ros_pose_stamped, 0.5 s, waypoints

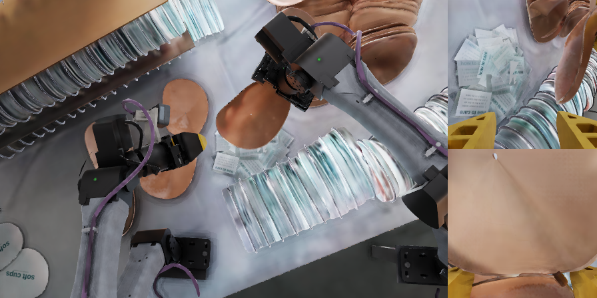R 354 48 176, 22 30 -93, -43 -82 -36, 71. L 233 223 169, 45 -65 -61, 0 -68 73, 42. Camera 54 20 932, 21 18 -96, 4 -98 -17
right_pose: {position: {x: 0.3544, y: 0.0485, z: 0.1759}, orientation: {x: -0.952, y: 0.240, z: -0.069, w: 0.174}}
right_gripper: {position: 0.0709}
left_pose: {position: {x: 0.2333, y: 0.2235, z: 0.1685}, orientation: {x: 0.893, y: 0.092, z: 0.211, w: 0.387}}
left_gripper: {position: 0.0421}

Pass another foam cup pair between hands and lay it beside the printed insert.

right_pose: {position: {x: 0.3483, y: 0.0522, z: 0.1819}, orientation: {x: -0.955, y: 0.231, z: -0.068, w: 0.173}}
right_gripper: {position: 0.0578}
left_pose: {position: {x: 0.2542, y: 0.2044, z: 0.2065}, orientation: {x: 0.882, y: 0.032, z: 0.281, w: 0.376}}
left_gripper: {position: 0.0425}
